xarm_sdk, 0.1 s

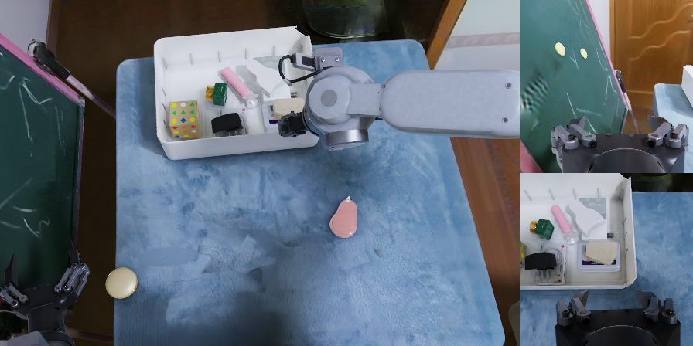R 552 -282 117, 38 -12 -92, -33 -95 -1, 73. L 535 219 132, 94 -13 -30, -14 -99 0, 90. Camera 127 22 1016, 39 -19 -90, -44 -90 0
right.set_servo_cartesian([552.2, -281.5, 116.8, -179.3, -23.3, -19.3])
right.set_gripper_position(689)
left.set_servo_cartesian([535.4, 219.4, 131.8, -180.0, -72.5, -7.9])
left.set_gripper_position(850)

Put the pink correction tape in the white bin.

right.set_servo_cartesian([512.9, -279.2, 105.2, -179.1, -21.7, -21.4])
right.set_gripper_position(698)
